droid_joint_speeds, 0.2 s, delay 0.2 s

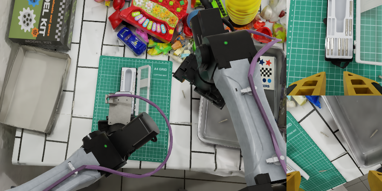R joints 16 107 95 -79 1 47, 331 -133 151, -1 -1 -100, -50 -86 1, 78. L joints -49 85 42 -28 -24 -50, 245 55 57, 51 4 -86, 10 -100 1, 16. Camera 143 -13 849, 21 2 -98, 10 -99 0

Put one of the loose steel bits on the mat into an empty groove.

[-0.34, -0.23, -0.16, -0.04, -0.03, 0.18, 0.16, 0.30, -0.08, 0.06, -0.32, 0.41, 0.54, 0.82]
